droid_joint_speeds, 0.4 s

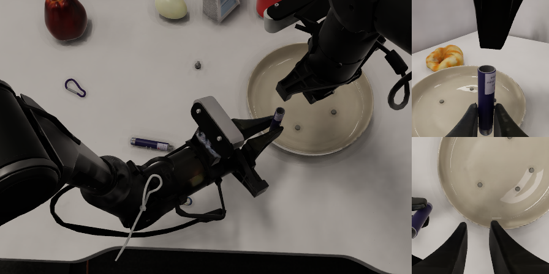R joints 31 102 -78 -1 63 -4, 320 -122 159, 8 5 -100, 56 -83 1, 18. L joints -55 120 -38 1 -67 3, 282 -65 107, 59 -78 -21, -80 -60 -1, 12. Camera -9 -8 715, 41 5 -91, 7 -100 -2

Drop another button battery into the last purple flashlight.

[-0.22, 0.31, 0.01, 0.00, -0.16, -0.21, 0.77, 0.00, 0.00, 0.00, 0.00, 0.00, 0.00, 1.00]
